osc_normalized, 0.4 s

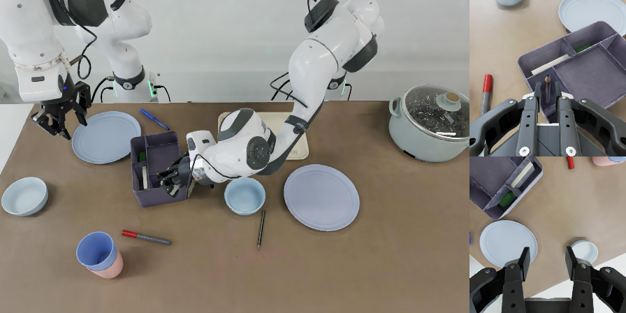R 529 -385 292, 1 -6 -100, 84 -53 4, 48. L 563 -201 116, -24 -70 -67, -95 32 0, 21. Camera 1041 -33 886, -58 3 -81, 3 100 2

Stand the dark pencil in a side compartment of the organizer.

[0.000, 0.000, 0.000, 0.000, 0.000, 0.000, -0.12, 0.028, 0.073, 0.184, 0.000, 0.000, 0.000, 0.52]
